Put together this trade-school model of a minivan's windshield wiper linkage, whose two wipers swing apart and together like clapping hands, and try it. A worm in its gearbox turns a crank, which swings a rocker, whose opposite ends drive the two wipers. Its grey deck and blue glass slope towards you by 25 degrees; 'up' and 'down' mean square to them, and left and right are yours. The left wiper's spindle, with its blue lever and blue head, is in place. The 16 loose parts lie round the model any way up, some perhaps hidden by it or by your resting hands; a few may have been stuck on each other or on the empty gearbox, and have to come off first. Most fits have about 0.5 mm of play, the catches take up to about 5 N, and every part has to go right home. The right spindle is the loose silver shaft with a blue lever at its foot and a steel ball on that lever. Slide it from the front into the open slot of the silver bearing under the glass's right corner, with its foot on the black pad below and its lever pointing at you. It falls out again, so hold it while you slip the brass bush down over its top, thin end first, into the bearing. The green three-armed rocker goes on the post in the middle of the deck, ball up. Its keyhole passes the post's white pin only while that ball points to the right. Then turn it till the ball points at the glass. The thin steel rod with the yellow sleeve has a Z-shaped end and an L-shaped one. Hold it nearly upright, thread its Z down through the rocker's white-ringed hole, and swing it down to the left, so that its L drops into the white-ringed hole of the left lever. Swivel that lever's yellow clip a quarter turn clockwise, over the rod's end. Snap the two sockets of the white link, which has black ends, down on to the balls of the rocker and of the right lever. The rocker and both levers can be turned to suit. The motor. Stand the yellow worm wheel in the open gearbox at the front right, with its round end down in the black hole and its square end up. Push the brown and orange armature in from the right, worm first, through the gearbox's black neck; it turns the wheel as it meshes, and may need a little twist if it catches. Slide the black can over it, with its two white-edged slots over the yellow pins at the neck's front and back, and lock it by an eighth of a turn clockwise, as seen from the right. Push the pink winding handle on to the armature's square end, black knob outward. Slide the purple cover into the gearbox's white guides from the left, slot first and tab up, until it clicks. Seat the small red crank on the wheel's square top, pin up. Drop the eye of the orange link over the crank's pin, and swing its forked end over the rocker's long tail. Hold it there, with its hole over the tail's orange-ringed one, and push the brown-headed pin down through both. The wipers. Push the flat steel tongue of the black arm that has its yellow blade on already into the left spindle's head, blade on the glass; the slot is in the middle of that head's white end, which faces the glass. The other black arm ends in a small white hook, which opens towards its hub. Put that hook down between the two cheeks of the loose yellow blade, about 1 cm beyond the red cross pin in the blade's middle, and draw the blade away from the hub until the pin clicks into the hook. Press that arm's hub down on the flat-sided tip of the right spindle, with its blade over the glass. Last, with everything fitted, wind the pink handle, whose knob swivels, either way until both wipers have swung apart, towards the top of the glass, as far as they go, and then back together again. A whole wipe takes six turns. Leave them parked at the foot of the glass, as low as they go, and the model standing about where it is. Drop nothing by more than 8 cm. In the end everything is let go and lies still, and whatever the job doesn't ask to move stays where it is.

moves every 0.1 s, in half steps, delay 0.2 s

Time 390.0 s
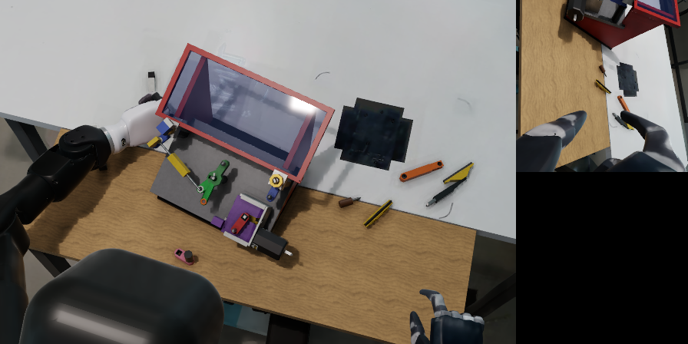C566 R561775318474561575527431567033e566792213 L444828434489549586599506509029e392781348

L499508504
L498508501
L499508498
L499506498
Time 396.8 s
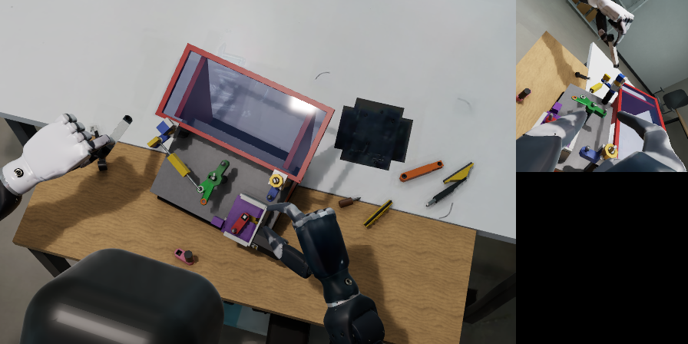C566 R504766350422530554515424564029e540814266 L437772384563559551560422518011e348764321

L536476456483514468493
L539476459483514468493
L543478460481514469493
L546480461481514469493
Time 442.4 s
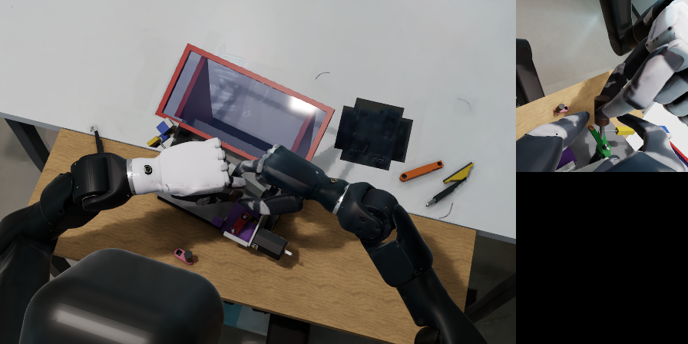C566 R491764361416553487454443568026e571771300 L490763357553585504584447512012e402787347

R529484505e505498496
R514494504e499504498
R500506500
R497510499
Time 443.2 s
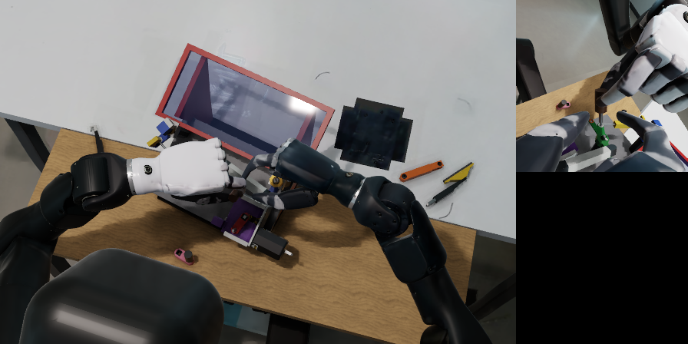C566 R496760361416553488454443567026e572769299 L490763357553585504584447512012e402787347

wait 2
R524500502501502496505 L479514507487490494492
R549500507502502493505 L458528514477480489492
R558510510504510480500 L443540519470474487492
R557520512506516468500 L441542518468472488492
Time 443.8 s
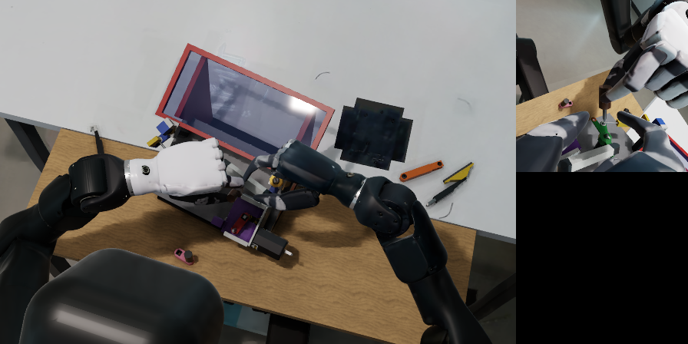C566 R499762361418556487452444568028e574768298 L487764358556583501581445520012e399790344

R557524512509516463500e523482481 L443542517468472488492
R561530513509516463500e521486480 L442542516470474487492
R560536514507516466500 L442542516470474487492
R560540514507516464500 L442542516468474488492
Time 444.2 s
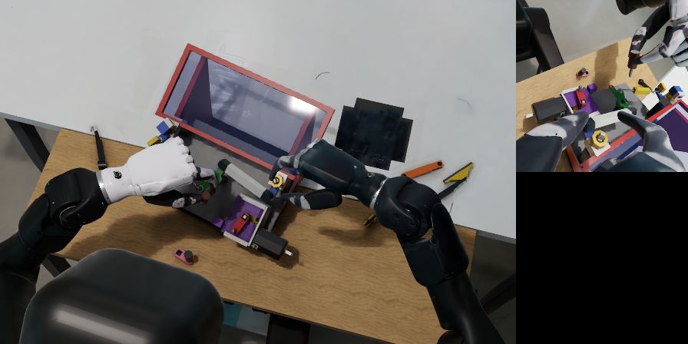C566 R510767365432573500447451570028e578765295 L477771362564577496570445545012e391799332

R563534519509516465500 L443540517468474488492
R561534519509516465500 L443540517470472487492
R560532522509516465500 L444540517470472487492
R558530520509516465500 L444540515470474487492
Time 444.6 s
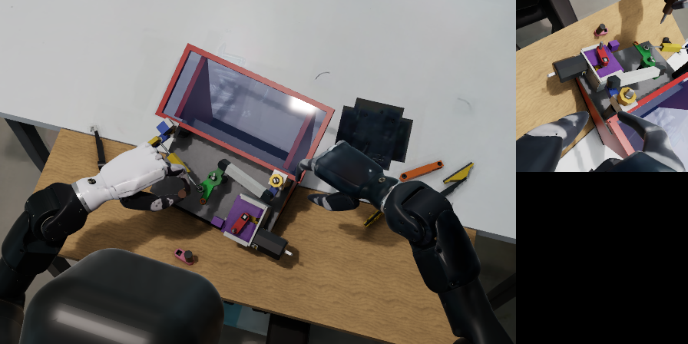C566 R520776367451587508444461573028e581762292 L467777365570571492558450565012e386805322

R556530523509516465500 L465524508482484491492e513528458
R555530524507516466500 L486512503493494498492e526522478
R533514516506510481500
R531514517506508481500 L501496504
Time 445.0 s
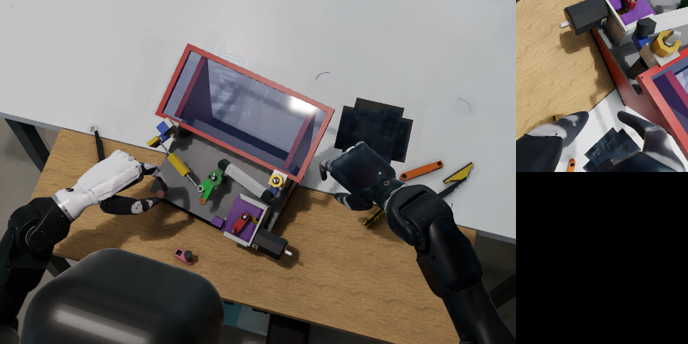C566 R532784372476596517444472578028e582760291 L459783367575565491545458579012e384809312

R546530522507512470500 L499496504
R530520515504508482500 L499498504e524512496
R527516518507508483500 Le530514496
R543530526509512471500
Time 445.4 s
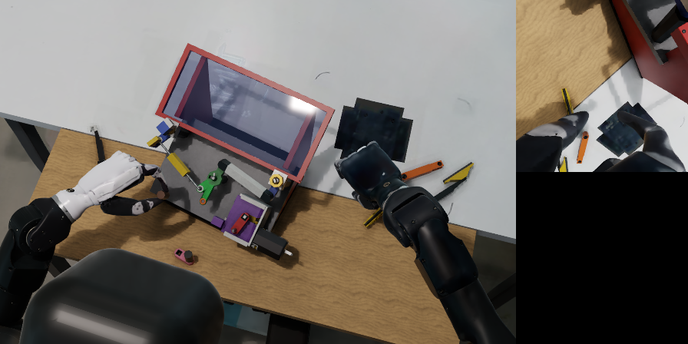C566 R540790375495598521446479581028e582760291 L459784367575565491545459579012e387810312

R527522518504508482500
R522522520504508482500
R537532528507512472500 Le528512495
R524524519504508482500 Le530512496
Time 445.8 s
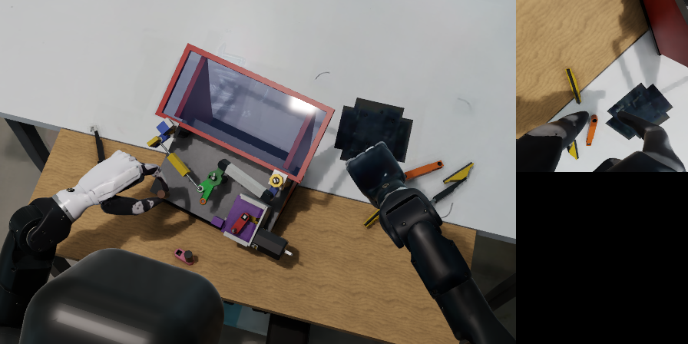C566 R547795379512596525448485584028e581760292 L459783367576564491545458579012e390812311

R522526522505508484500
R538536529508512474500
R524530521504508482500
R516532522505508484500
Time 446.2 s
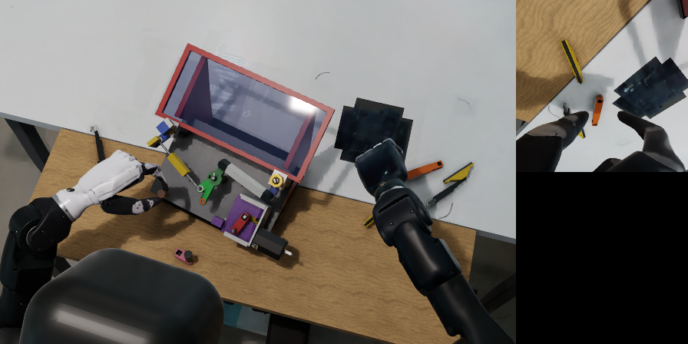C566 R555801383531591527453490588028e579762294 L459783367576564491544458579012e393813311

R532538531508510474500
R520534523504508482500
R517536524504508482500 Le514506497
R524536528506510475500 Le514506497
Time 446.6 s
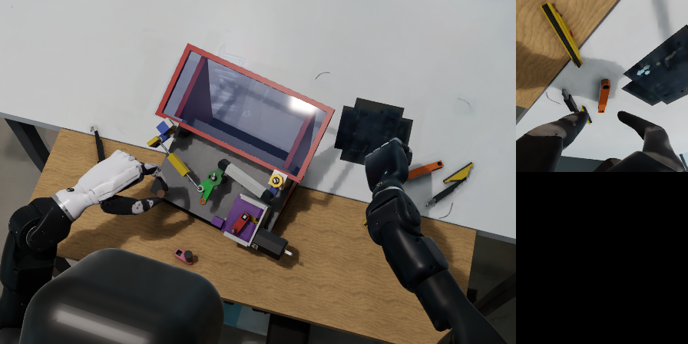C566 R563808388548583527458495591028e576765298 L459783367576565491545458579012e393813311

R512530521504508482500
R503526520503504490500e470532512
R508526518504504492500e471532508
R508538510500502494500
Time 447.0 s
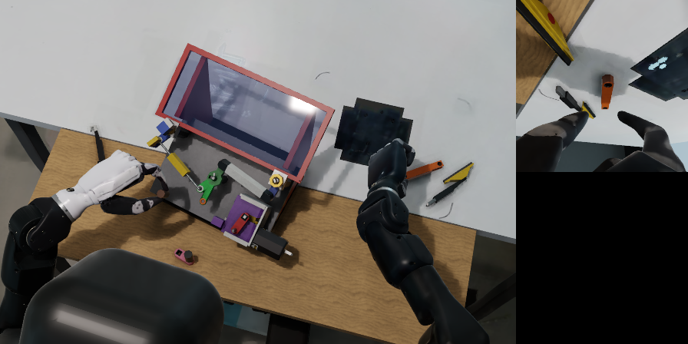C566 R568813392562574526464497593028e571769301 L459783367576565491544458579012e395814311

R502534506498500494500
R503520508
R503514508
R504514505
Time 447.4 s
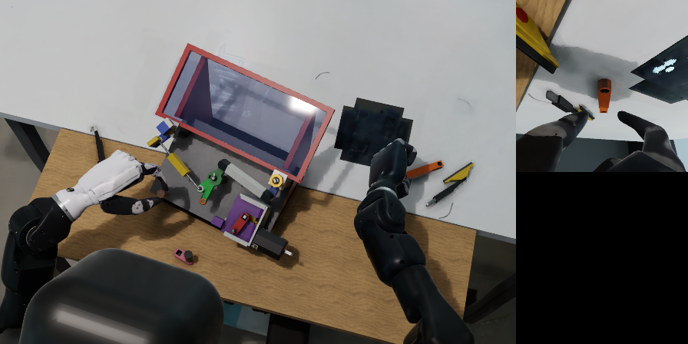C566 R571819394566571525466498594028e566773302 L459783367576565491545458579012e395814311

R504514505e489518498
R504512505e489518498
R500522500
R497518499
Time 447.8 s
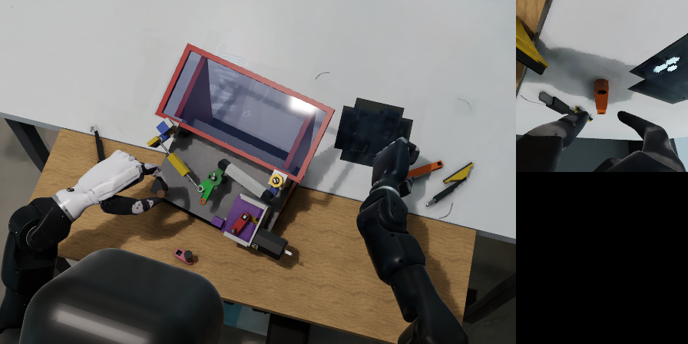C566 R573820396566570526466497594029e565775303 L459783367576565491545458579012e395814311

R498506501
R496500501
hold
hold
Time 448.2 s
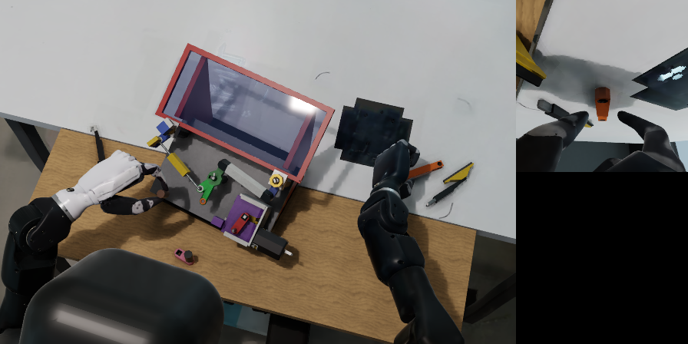C566 R573822395566571525466498594029e564776303 L459783367576565491545458579012e395814311

R501506504
R508512504
R509516501
R506516500
R504512501
R503512501
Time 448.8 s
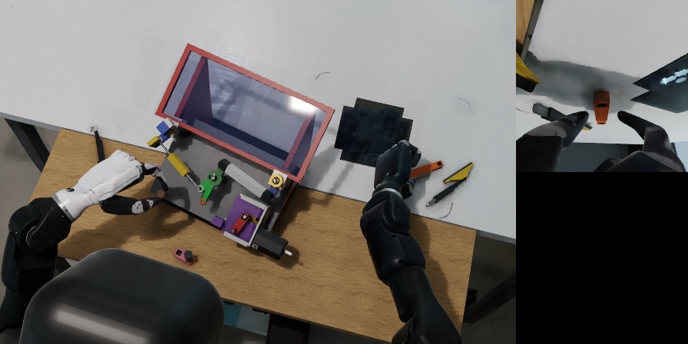C566 R574824396566571526466497594029e563777303 L459783367576565491545458579012e395814311

R503512501
R503510501
R503508501
R500504500
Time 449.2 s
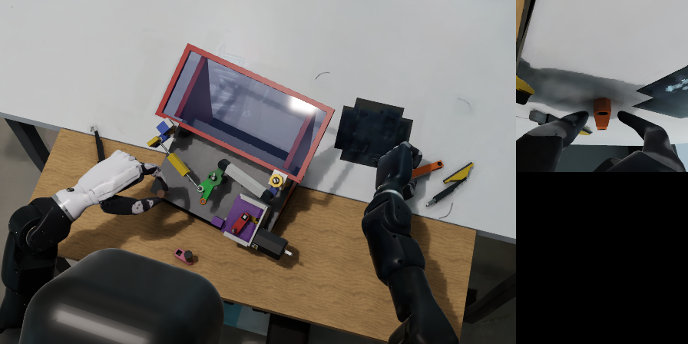C566 R575826396566571526466497594029e562778303 L459783367576565491545458579012e395814311

hold
hold
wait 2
R500502500498500501490
R502502499498500501490
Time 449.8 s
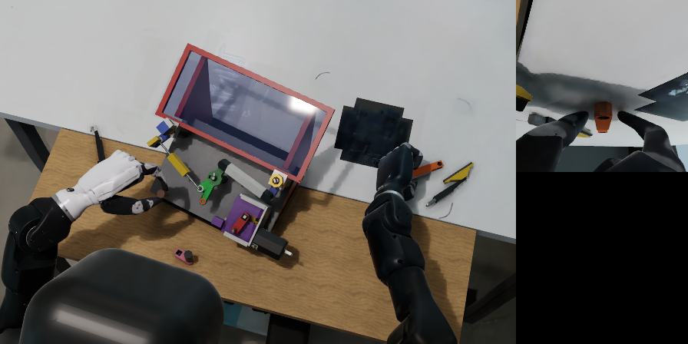C566 R575827396566571526466498594029e562778303 L459783367576565491545458579012e395814311

R500502500501502502490
R500500500501502502494
hold
hold
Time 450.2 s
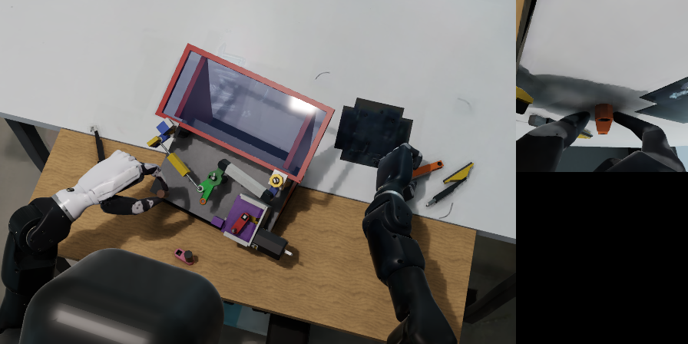C566 R575827396566571526465498594020e562778303 L459783367576565491545458579012e395814311

hold
hold
R500500500500500500484
R500500500500500500484
R500500500500500500491
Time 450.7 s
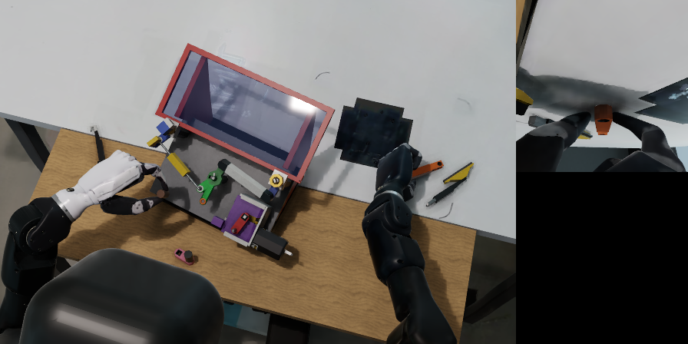C566 R575827396565571525466498594016e562778303 L459783367576565491545458579012e395814311

R500500500500500500491
R500500500500500500491
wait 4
R500492500
R500482500
R502470499
R506458500
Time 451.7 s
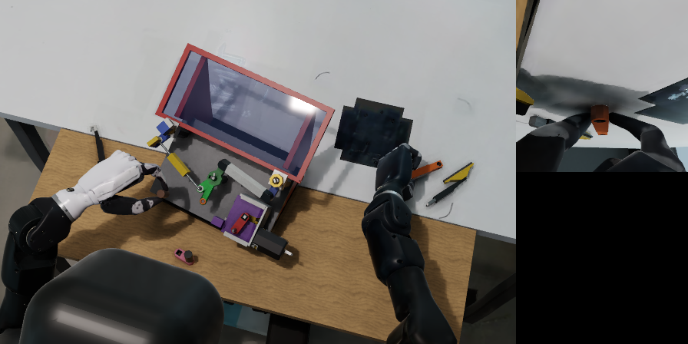C566 R574827396565572525465498594013e562777303 L459783367576565491545458579012e395814311

R509466501
R510482503
R506494500
R504498499
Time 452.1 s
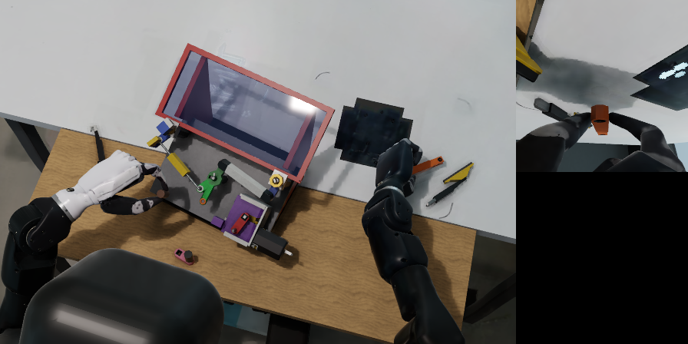C566 R574822396565571526466498594013e564776303 L459783367576565491545458579012e395814311

hold
R504498499
hold
hold
hold
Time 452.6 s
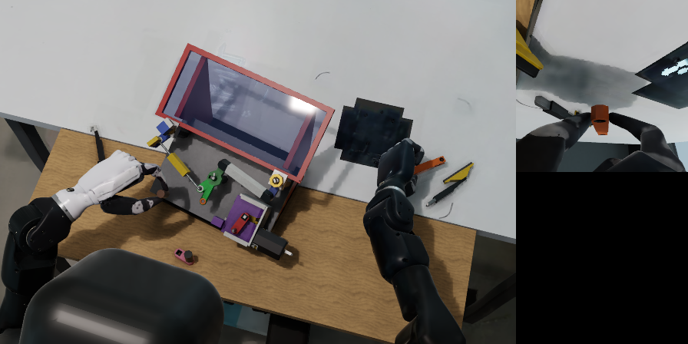C566 R575822396565571525466498594013e565775303 L459783367576565491545458579012e395814311

hold
R493486492504492499491
R487472481506484498491
R491474467509476497491
R500482458511470494491
R495486449510466492491
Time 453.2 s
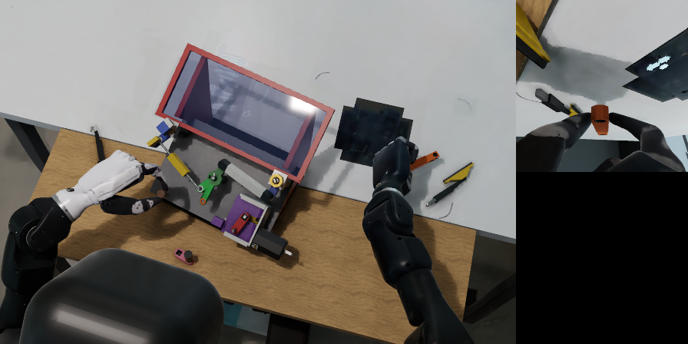C566 R571817395563570534458494590013e568774299 L459783367576565491545458579012e395814311

R489484443509466489491
R481480439509468489491
R477478438509468489491
R473476439508466487491
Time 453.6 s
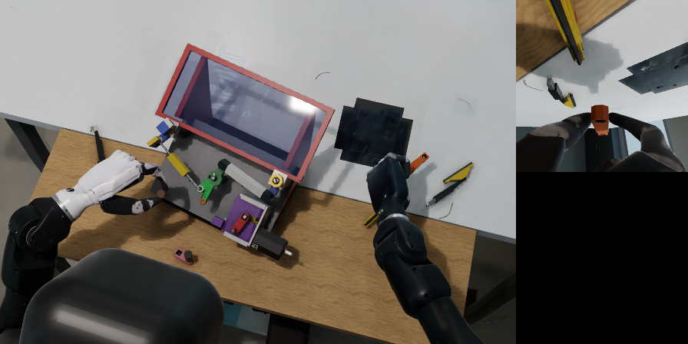C566 R565812387555563554437490577013e578773288 L459783367576565491545458579012e395814311

R469474441506466485491
R486484460503480490491
R483480463503480490491
R468476456504474488491
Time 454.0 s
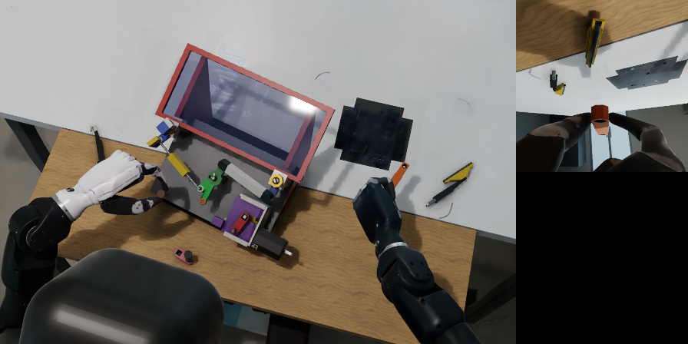C566 R557807377546556569420492559013e585769279 L459783367576565491545458579012e395814311

R473482465504478492491e514490472
R476480466505478490491
R462482456504472486491
R469488464501480491491
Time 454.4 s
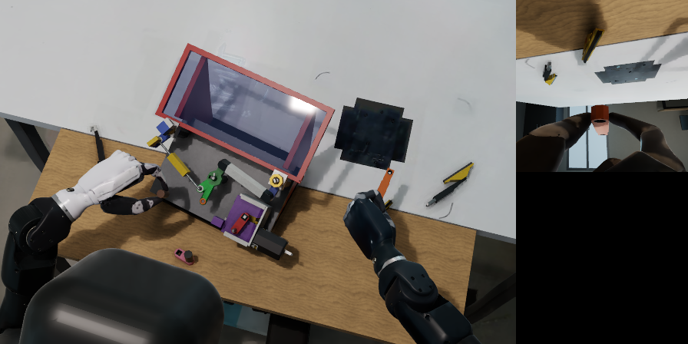C566 R552802371538551577411496546013e588766274 L459783367576565491545458579012e395814311

R473480469503480490491
R460476463504472486491
R468480473503478490491
R469476477503478490491
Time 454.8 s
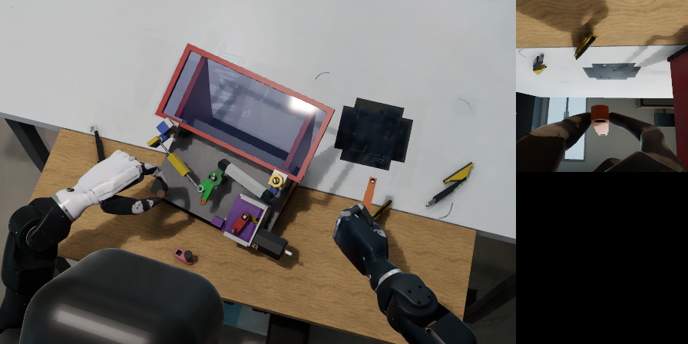C566 R544800363528548583405503531013e590763271 L459783367576565491545458579012e395814311

R456474469504470486491
R465478478503478490491
R466476482505478490491
R454476476504470486491
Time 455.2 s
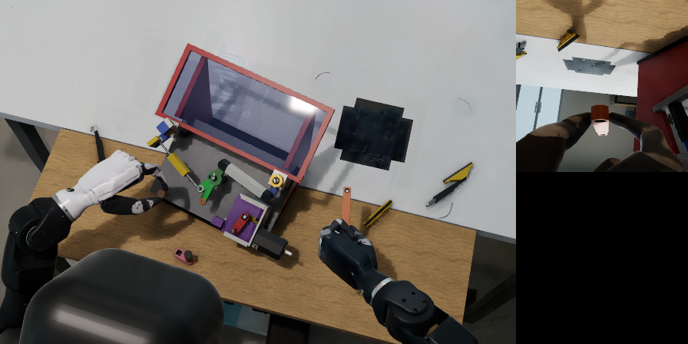C566 R536796357516545588401509514013e592758270 L459783367576565491545458579012e395814311

R440472472503464484491
R439468476502464482491
R437470481503462484491
R436468486503462484491
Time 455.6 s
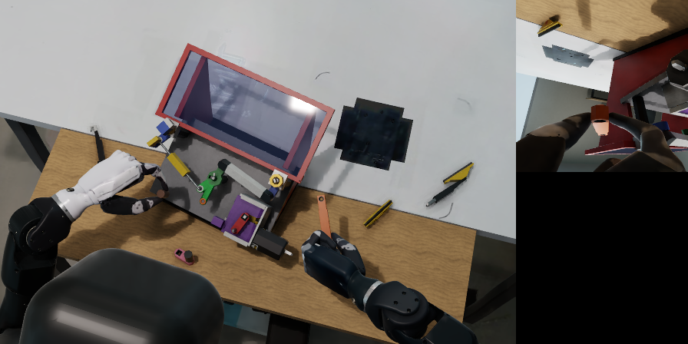C566 R527793352503544590402519494013e592754273 L459783367576565491545458579012e395814311

R434474491503462484491e485444560
R430474494503460484491e479438568
R427456510508460487491
R427458514508460487491
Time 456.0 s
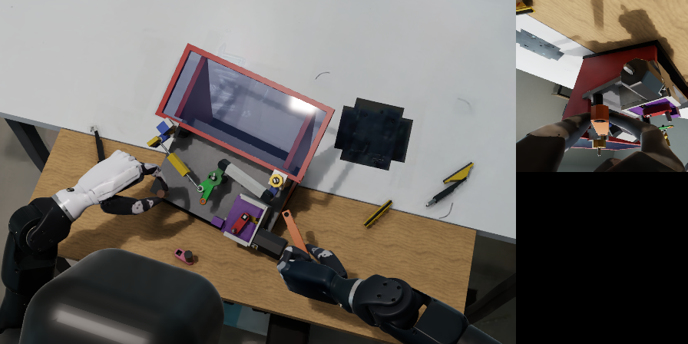C566 R516793346486549586409529469013e591747280 L459783367576565491545458579012e395814311

R427484510501460485491
R427492514499462485491e447446586
R427494521499462485491e435440590
R422478531504458486491
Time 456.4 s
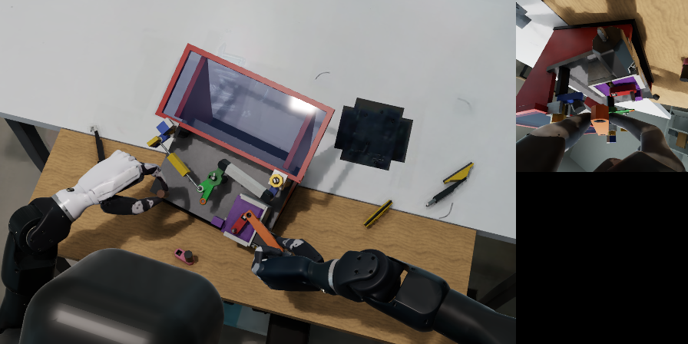C566 R504790346469551580423537447013e585740293 L459783367576565491545458579012e395814311

R425478534502458489491
R434498524497460486491
R456500515499476492491e440458552
R460500514498482494491e445458542
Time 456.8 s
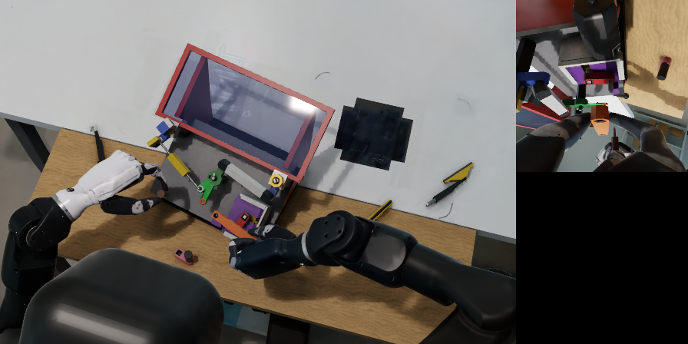C566 R493789350455557569443541429013e574732307 L459783367576565491545458579012e395814311

R462490519501482496491
R461492522501484497491
R470502510499488498491
R479508507499492498491e469484519
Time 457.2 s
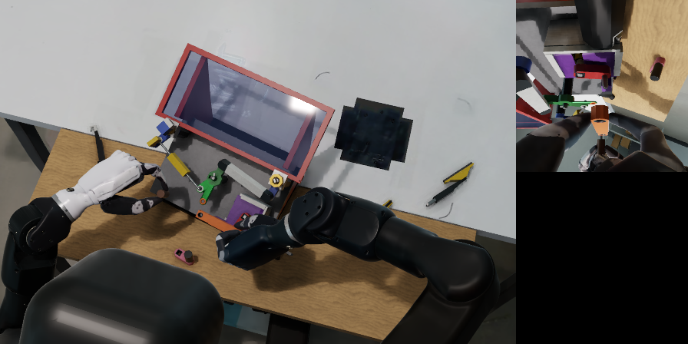C566 R487790354450561561454542421013e564726315 L459783367576565491545458579012e395814311

R486510507e474484515
R484504510
R484502510
R490512508
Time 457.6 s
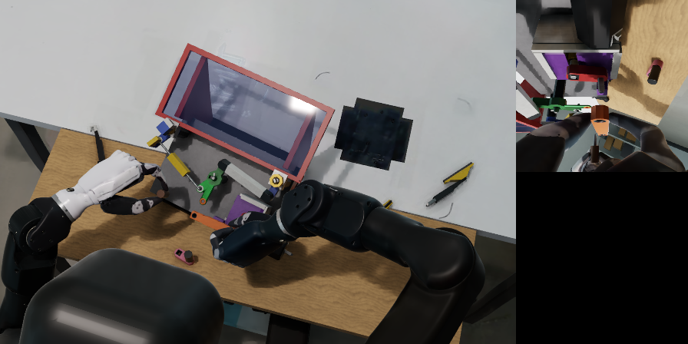C566 R485793355449562560457542420013e560725318 L459783367576565491545458579012e395814311

R491510505
R493508498
R494504496
R497502497e494494502
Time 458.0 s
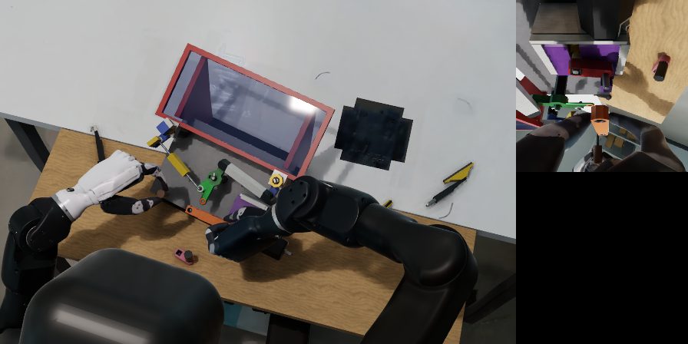C566 R484793357449562560457542420013e558726319 L459783367576565491545458579012e395814311

R497502499
R496500499
R494496502
R500502500
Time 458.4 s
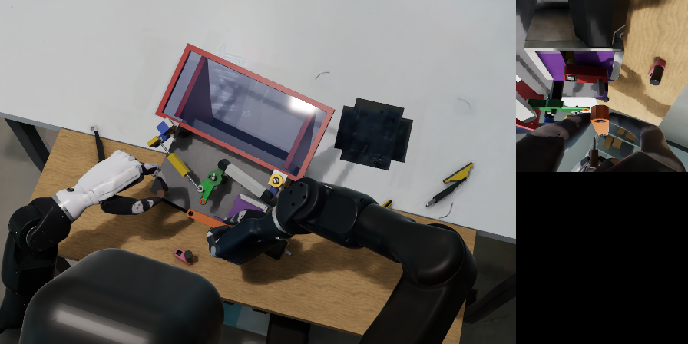C566 R484794356449562560458542420013e557726319 L459783367576565491545458579012e395814311

hold
hold
hold
R503504501500502500491
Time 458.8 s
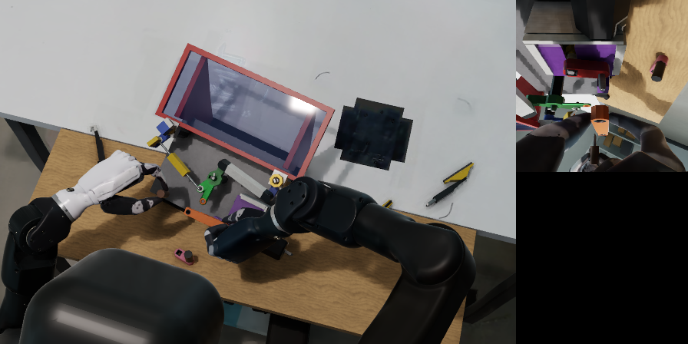C566 R483794356448561560458542420013e557726319 L459783367576565491545458579012e395814311

R503508501499504498491
R503510503
R503512503499504498491
R503514503497504497491
R504514501497504497491
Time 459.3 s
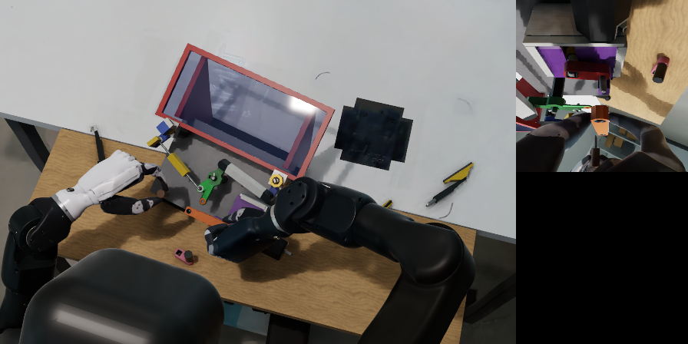C566 R483795357449561560457542420013e557726320 L459783367576565491545458579012e395814311

R503510501
R502508499e494492502
R502506499e494492502
hold
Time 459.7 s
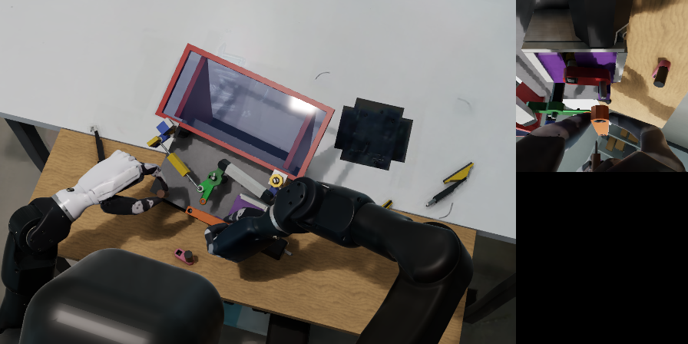C566 R484797357451563560456542421013e556726320 L459783367576565491545458579012e395814311

R497496503
hold
hold
hold
